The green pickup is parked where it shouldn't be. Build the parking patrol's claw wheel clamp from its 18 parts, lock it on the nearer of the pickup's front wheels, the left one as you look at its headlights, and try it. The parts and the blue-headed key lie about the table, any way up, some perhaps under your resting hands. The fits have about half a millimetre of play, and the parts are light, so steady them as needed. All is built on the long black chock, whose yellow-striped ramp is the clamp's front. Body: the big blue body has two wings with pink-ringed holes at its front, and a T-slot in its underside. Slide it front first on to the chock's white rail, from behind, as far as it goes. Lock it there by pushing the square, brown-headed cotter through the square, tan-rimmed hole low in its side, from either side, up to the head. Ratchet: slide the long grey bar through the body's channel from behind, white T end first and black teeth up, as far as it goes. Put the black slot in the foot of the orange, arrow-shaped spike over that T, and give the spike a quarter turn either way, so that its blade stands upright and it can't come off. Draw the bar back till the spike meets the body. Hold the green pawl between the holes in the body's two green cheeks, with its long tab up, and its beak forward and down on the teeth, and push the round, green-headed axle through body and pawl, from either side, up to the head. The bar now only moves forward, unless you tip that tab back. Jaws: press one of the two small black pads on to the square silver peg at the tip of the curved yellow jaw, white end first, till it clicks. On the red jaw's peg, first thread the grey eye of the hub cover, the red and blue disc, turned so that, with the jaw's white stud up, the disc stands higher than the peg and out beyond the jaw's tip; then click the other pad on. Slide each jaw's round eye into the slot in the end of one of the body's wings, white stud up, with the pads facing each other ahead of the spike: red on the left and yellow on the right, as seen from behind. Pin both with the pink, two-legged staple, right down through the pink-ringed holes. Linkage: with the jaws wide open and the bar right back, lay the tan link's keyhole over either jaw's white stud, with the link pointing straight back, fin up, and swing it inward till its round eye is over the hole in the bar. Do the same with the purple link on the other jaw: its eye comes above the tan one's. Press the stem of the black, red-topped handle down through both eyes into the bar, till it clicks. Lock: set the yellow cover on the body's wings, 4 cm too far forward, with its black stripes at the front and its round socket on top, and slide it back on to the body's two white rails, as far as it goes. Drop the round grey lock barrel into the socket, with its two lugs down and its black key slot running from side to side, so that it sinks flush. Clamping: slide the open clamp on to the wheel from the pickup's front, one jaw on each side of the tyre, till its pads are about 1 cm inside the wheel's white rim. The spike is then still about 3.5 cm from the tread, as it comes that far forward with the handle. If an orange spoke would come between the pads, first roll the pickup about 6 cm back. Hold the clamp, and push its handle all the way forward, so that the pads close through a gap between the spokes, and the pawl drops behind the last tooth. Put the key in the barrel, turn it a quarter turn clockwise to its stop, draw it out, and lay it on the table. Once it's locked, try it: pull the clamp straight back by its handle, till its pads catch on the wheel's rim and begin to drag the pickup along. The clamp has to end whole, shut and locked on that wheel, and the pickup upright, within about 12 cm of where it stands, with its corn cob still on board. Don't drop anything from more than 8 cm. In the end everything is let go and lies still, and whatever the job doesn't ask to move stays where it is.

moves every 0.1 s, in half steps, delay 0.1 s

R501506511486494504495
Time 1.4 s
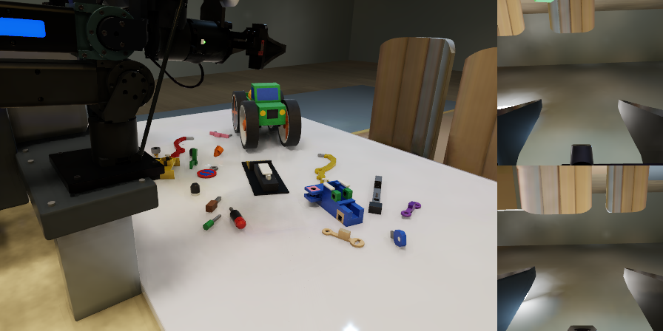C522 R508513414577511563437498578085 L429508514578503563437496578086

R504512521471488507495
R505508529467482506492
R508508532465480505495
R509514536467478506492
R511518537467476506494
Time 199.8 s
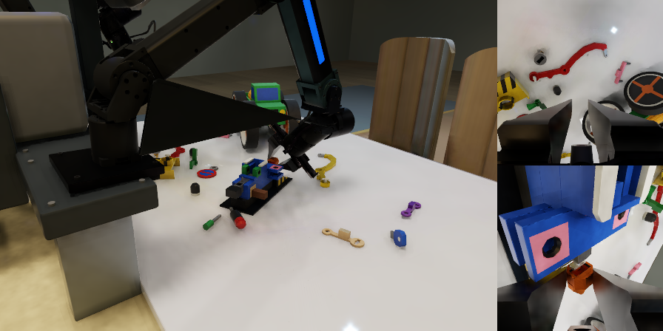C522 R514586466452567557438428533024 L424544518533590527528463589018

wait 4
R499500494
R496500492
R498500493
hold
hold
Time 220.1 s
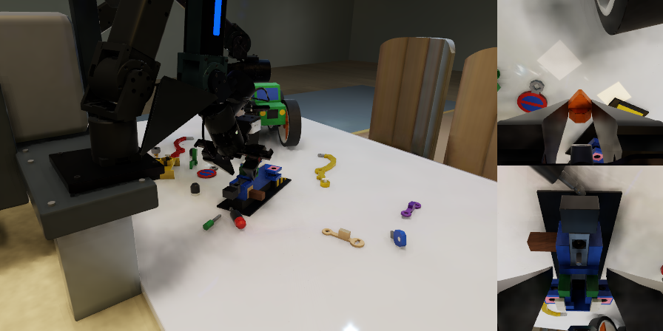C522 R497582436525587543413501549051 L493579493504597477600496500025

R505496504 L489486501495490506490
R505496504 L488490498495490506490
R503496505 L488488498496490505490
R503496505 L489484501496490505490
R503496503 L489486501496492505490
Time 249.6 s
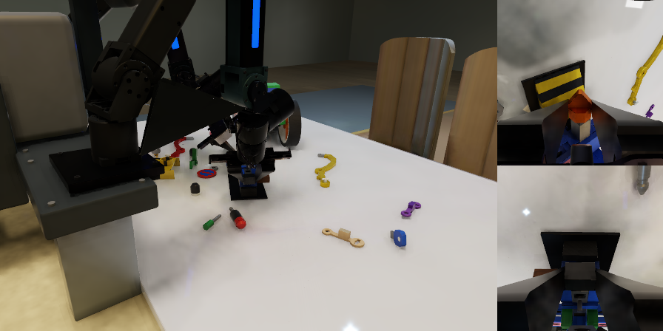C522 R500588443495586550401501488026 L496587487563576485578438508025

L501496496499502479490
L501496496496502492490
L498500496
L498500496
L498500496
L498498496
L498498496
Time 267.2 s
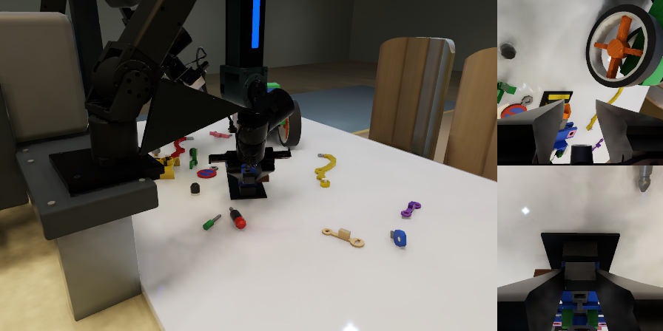C522 R500588444495586551401501488026 L468560512560579509568443547035

L483496512499492504500
L484494510499492504500
L487496510500494503500
L492500507
L493502505
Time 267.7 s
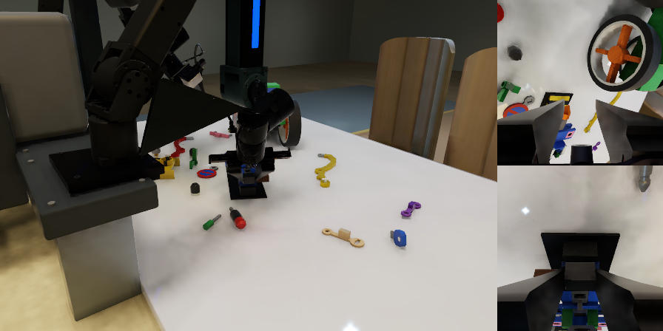C522 R500588444495586551401501488026 L466558513559580510567445550035

L496502505
L496502505
L496502505
L498502506
L498500506
L498500506
L498502506
L498500506
L498500506
L499502504
L499502504
L521508499500506510500
L545516492496514517500
L558524482494522523500
L554530474492524529500
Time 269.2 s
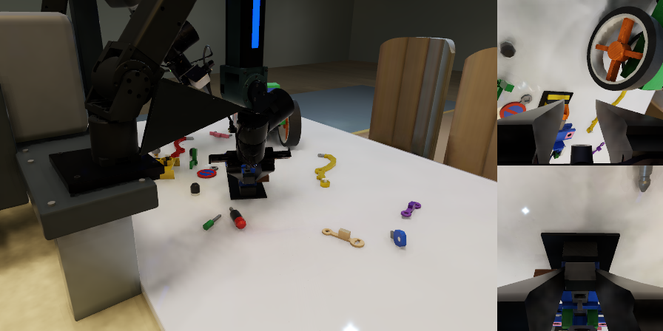C522 R500588444495586551401501488026 L472560512554584505572450548035

L533524478492518522500
L528526471492518522500
L538530466491522527500
L528522471494518521500
L520524465492520522500
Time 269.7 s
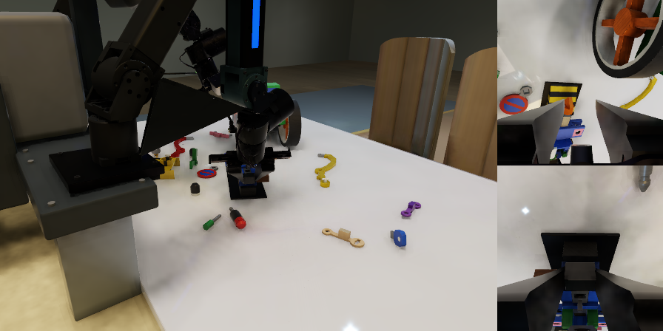C522 R500588444495586551401501488026 L485565506539592493586466538035

L528528459491524527500
L532532441489530530500
L520530437488528531500
L503522458492518522500
L494526469495514519500
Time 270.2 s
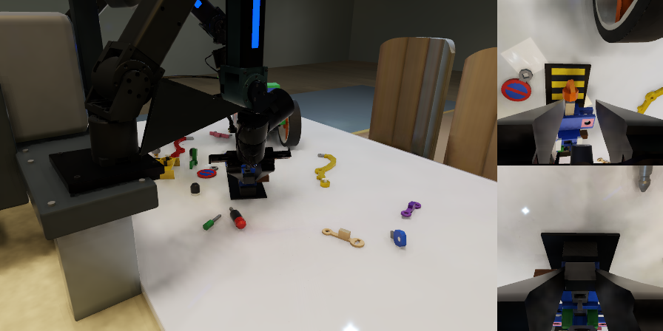C522 R500588444495586551401501488026 L494570495520596481596484522035

L499528473495514516500
L500532472495514516500
L496526473496512515500
L493524484498506509500
L492522491498504506500
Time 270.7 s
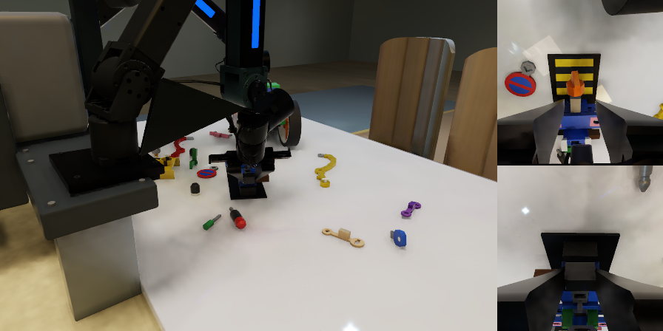C522 R500588444495586551401501488026 L495575490509597477599494514035

L493522497
L495524496
L497522495
L495522496
L495518496
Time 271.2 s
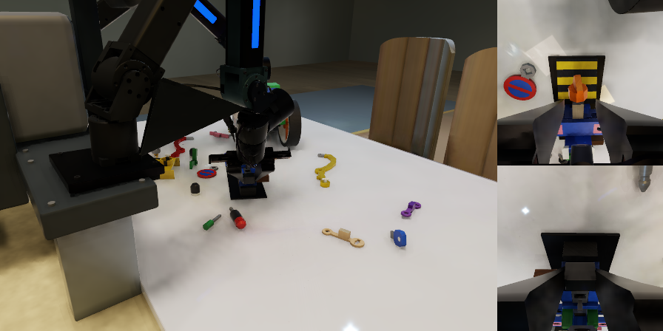C522 R500588444495586551401501488026 L495579489508597477599495514035

L495514496
L494510498
L494508498
L494506498
L494506498
L496504499
L496504499
L496504499
L496504499
L494504498
L494504498
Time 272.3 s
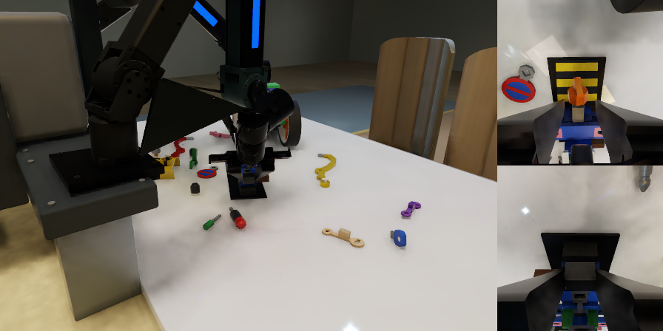C522 R500588444495586551401501488026 L495580489507597477599496514035

L497502497
hold
hold
L497502500
L497502500
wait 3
L500512497
L500520497
L501522498
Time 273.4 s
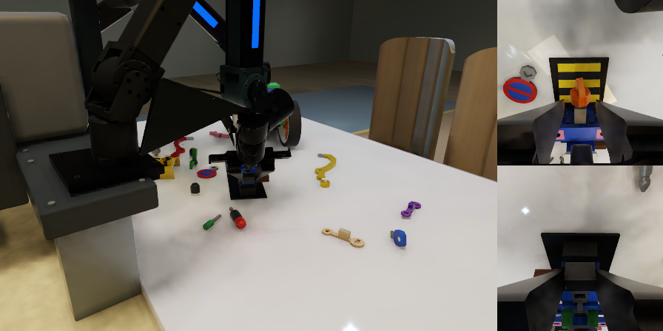C522 R500588444495586551401501488026 L494582488506597476599497513035

L504518498
L503516497
L503516497
L504516498
L503516497
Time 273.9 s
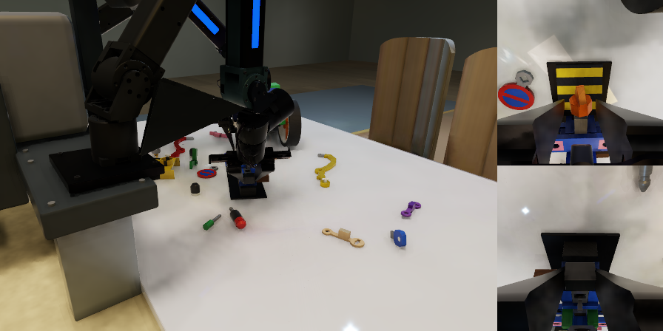C522 R500588444495586551401501488026 L494586488506597476599497513035

L504508498
L504502501
L503500503501498498478
L503500500501498498478
L500500500501498498488
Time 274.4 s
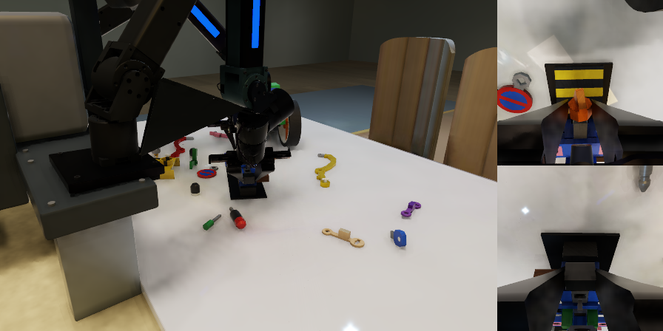C522 R500588444494586551401501488026 L495587487506597476599496512025

L500500503501498498488
L502500501500500500488
hold
hold
hold
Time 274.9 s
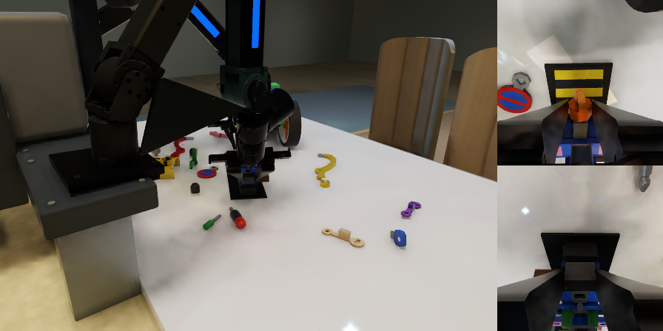C522 R500588444494586551401501488026 L495587487507597476599496513025

hold
L500500500501498498514
L500500500501498498513
L500498500501500498509
L503496503
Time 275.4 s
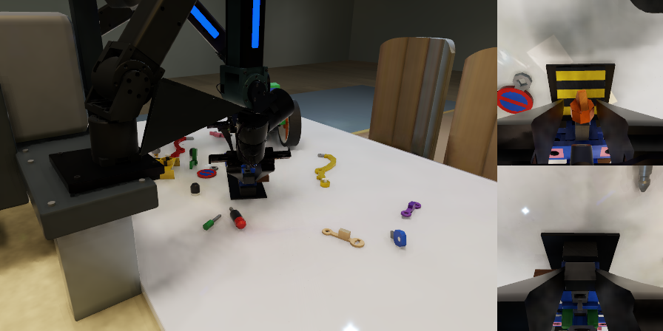C522 R500588444494586551401501488026 L494588487507597476599496513036

L503496503
L503496503
L503496503
L503494503
L503496503
L502496501
L502496501
L502496501
L503496503
L503496503
L502496501
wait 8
L498478506501500493500
L494458508503500484500
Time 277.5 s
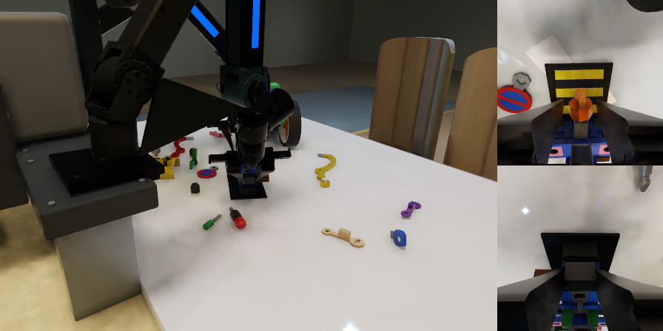C522 R500588444494586551401501488026 L494587487508597477599495513037

L498444512502500478500
L500448513502500478500
L501470506501500486500
R500500490 L503490500499502492500
R502500481
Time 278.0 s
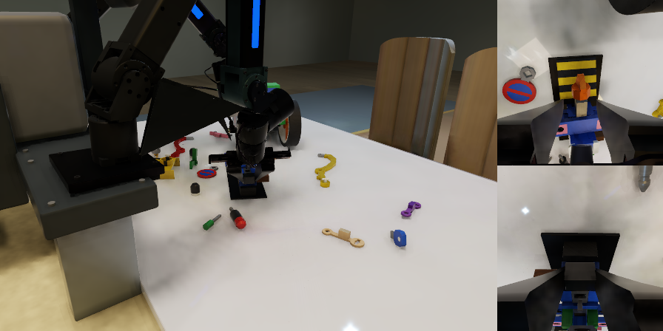C522 R500588444495586551401501488026 L493577489520596479598483513037

R502500476
R504500475
R503500477
R502500481
R503500484
